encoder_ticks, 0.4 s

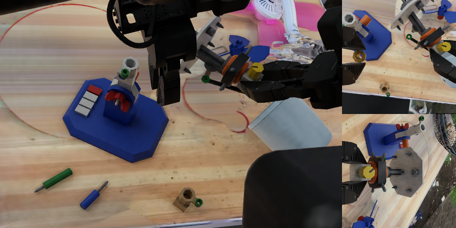R joints -17 -61 7 -133 -79 69 -4, 444 -171 180, 48 49 -73, 71 -70 0, 30. L joints 74 154 95 -104 77 87 -26, 401 12 228, 2 -16 -99, -99 -14 0, 24. Camera 4 201 850, 48 -26 -84, -16 -96 21
1849,1353,2128,531,1150,2837,2003,30,2895,3803,3132,868,2924,3042,1748,24

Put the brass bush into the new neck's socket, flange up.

1849,1353,2128,531,1150,2837,2003,18,2757,3828,2927,1178,3598,2966,2331,12
